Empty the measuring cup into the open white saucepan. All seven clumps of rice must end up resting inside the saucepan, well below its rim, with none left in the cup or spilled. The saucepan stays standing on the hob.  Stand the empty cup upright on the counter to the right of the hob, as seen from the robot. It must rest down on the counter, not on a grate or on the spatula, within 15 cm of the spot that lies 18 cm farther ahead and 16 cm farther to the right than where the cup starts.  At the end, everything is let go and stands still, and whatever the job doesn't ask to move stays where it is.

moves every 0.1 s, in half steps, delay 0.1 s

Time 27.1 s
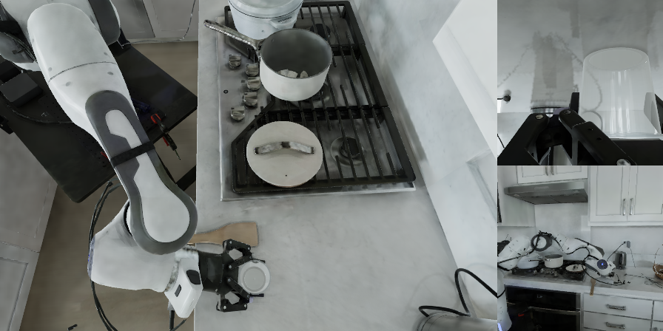C563 R507671266582557495507499600062e410588369

hold
hold
hold
R500500500500500500525
R500502500500500500525
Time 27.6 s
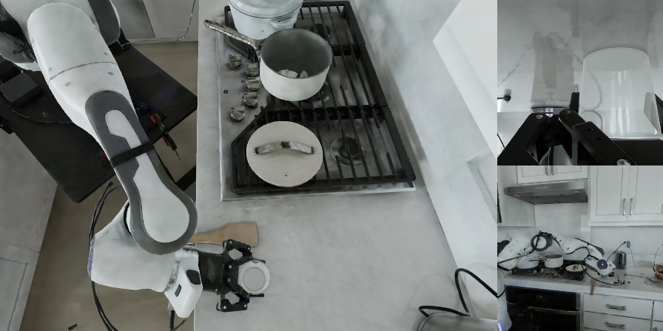C563 R507671266582557495507499600062e410588369

R500500500500500500525
R498500500500500500519
R498500500500500500510
hold
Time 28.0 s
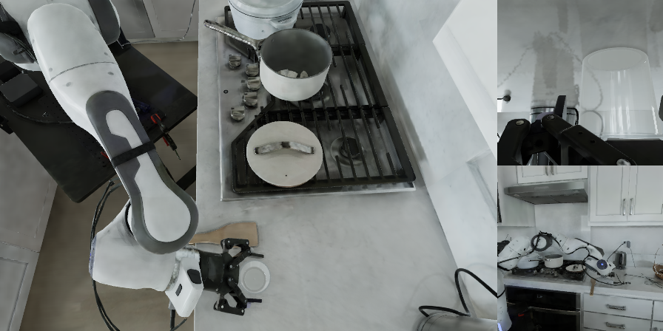C563 R507672266582557494508499600087e410588369

hold
hold
hold
hold
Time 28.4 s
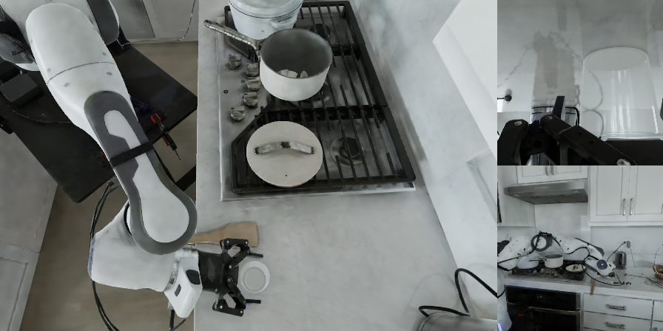C563 R507671266582557494508499600087e409588368

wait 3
R482488500
R464474502
R434450504
R412428506
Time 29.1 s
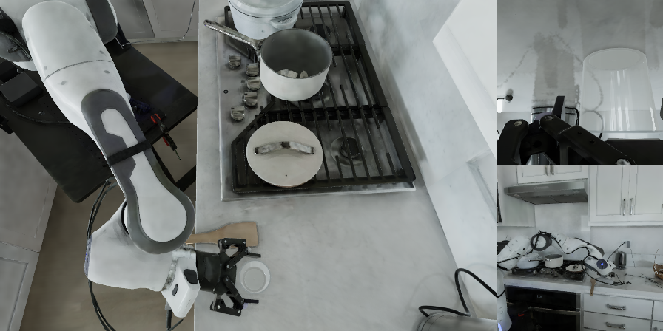C563 R504670266582557494508499600087e408586369

R408406510
R412392518
R440418522504494498500
R468452524506496498500
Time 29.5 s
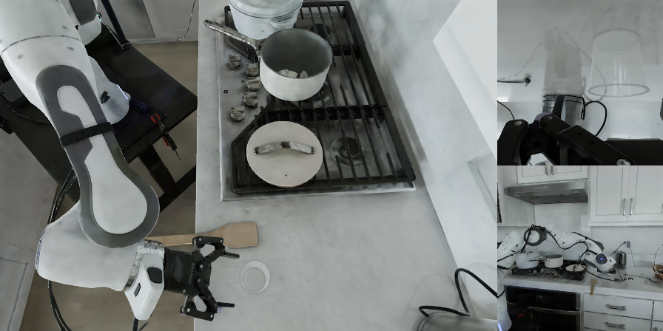C563 R492658264581557492509502600087e401577372

R488484522508496498500
R500504518508496498500
R504508512508496500500
R504504508506498498500
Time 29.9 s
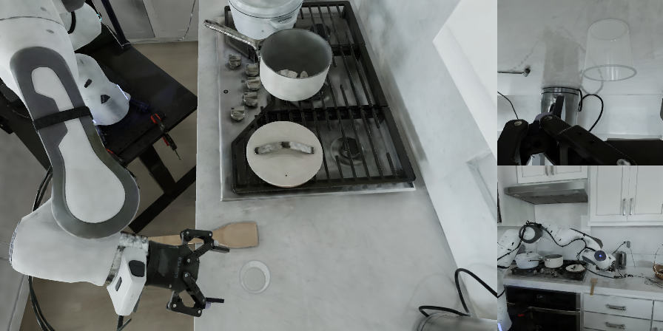C563 R489654266582557493508501600087e398573375

R504500502
hold
hold
R502500496
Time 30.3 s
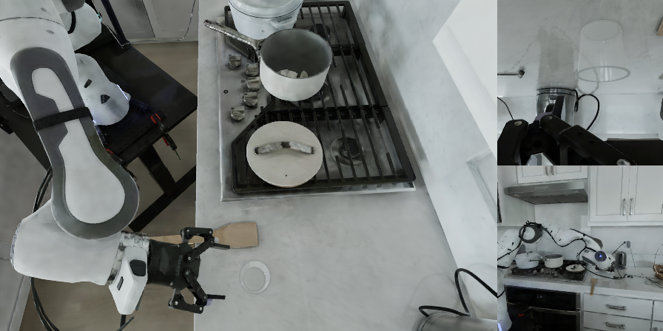C563 R489654267582557495507499600087e398573375

R504500494
R504502494
R504500494
R504500494
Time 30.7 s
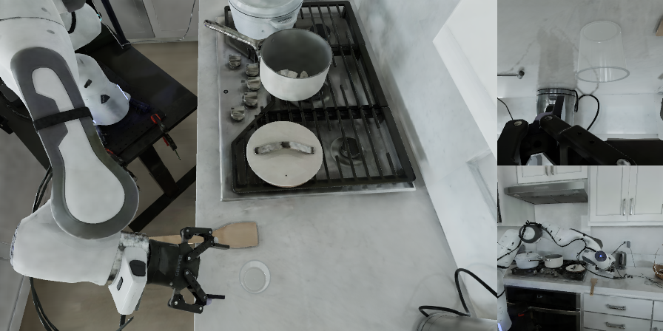C563 R489654268582557495507499600087e398573375

R504498494
R504496494
R504496496
R502498496
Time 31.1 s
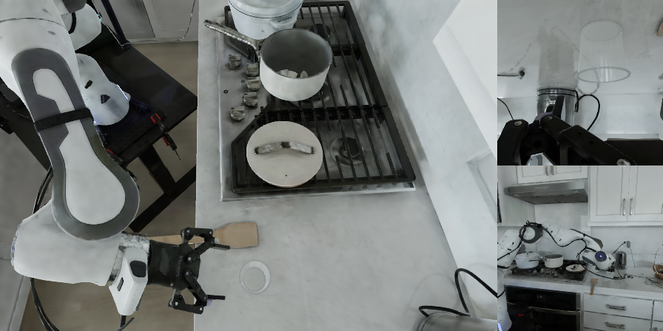C563 R489654267582557495507499600087e398574375

hold
hold
hold
hold
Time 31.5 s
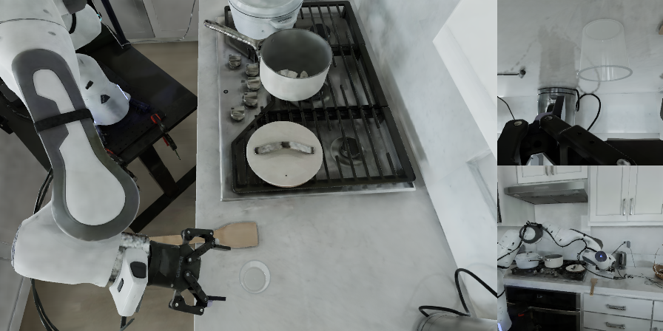C563 R489654267582557494507499600087e399574375

hold
hold
hold
hold
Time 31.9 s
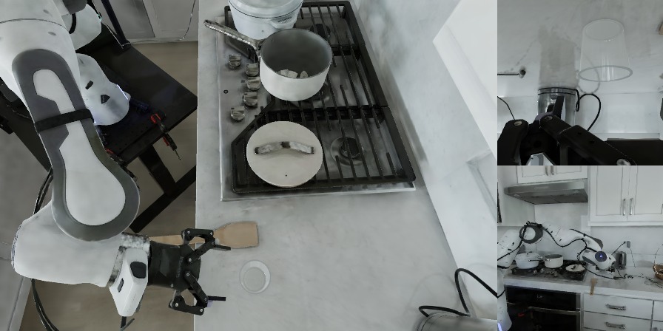C563 R489654267582557494507499600087e399574375

hold
hold
hold
hold
